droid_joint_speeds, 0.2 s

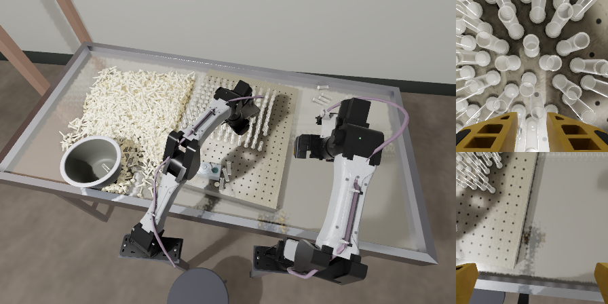R joints -12 77 98 -85 -5 -11, 272 -272 351, 45 0 -89, 1 -100 1, 94. L joints -28 144 139 -67 6 19, 483 -46 134, 23 -23 -95, -74 -67 -1, 21. Camera -103 -25 958, 49 2 -87, 8 -100 2

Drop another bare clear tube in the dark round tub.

[0.00, 0.00, 0.00, 0.00, 0.00, 0.00, 0.00, -0.04, 0.02, 0.01, -0.02, -0.02, 0.00, 0.77]
